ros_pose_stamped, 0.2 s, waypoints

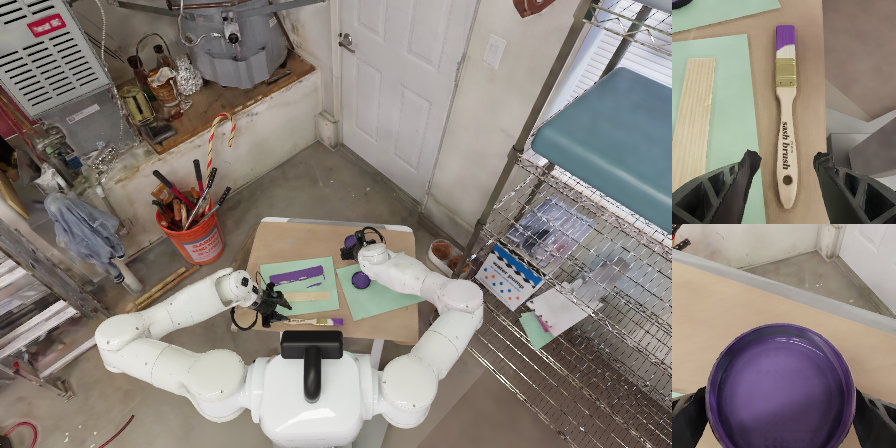R 591 -98 66, 65 26 -72, 36 -93 0, 73. L 307 126 76, 1 -56 -83, -100 -2 0, 40. Camera -190 -49 1349, 56 1 -83, 4 -100 1
right_pose: {position: {x: 0.5913, y: -0.0975, z: 0.0662}, orientation: {x: -0.910, y: -0.171, z: -0.370, w: 0.072}}
right_gripper: {position: 0.0728}
left_pose: {position: {x: 0.3074, y: 0.1260, z: 0.0758}, orientation: {x: 0.682, y: -0.669, z: 0.211, w: 0.207}}
left_gripper: {position: 0.0397}

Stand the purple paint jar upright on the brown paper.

right_pose: {position: {x: 0.5987, y: -0.0272, z: 0.0762}, orientation: {x: -0.909, y: -0.169, z: -0.376, w: 0.067}}
right_gripper: {position: 0.0314}
left_pose: {position: {x: 0.3070, y: 0.1256, z: 0.0750}, orientation: {x: 0.687, y: -0.664, z: 0.214, w: 0.204}}
left_gripper: {position: 0.0407}
